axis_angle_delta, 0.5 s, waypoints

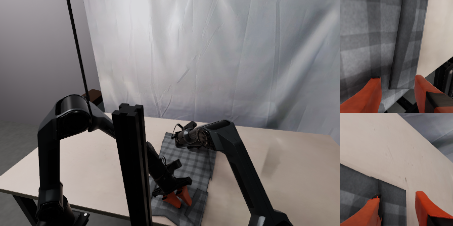R 501 -153 40, 69 -55 -47, -5 -68 73, 38. L 136 -69 37, -15 -63 -76, -6 -76 64, 39. Camera -272 -95 620, 86 15 -49, 17 -98 0

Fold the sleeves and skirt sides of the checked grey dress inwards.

right position: 0.4 2.6 3.3; rotation: 0.98 -0.18 -0.03 10.6; gripper: 4.0
left position: 0.7 1.5 3.7; rotation: 0.96 -0.29 -0.03 7.6; gripper: 4.0
